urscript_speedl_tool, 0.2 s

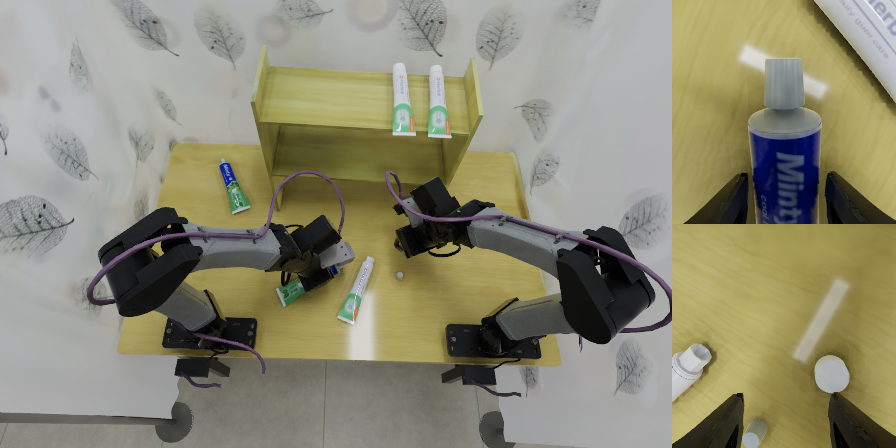R 179 849 394, -30 92 24, 88 17 45, 43. L -22 883 326, 31 94 13, 43 -1 -90, 39. Camera 924, 1 89 46, 100 -1 0

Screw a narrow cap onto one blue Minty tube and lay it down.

speedl(in_tool([0.001, 0.016, 0.006, -0.02, -0.02, -0.12]), a=5) # right
rq_move(131) # right
speedl(in_tool([0.007, 0.002, -0.001, 0.02, 0.02, 0.00]), a=5) # left
rq_move(78) # left
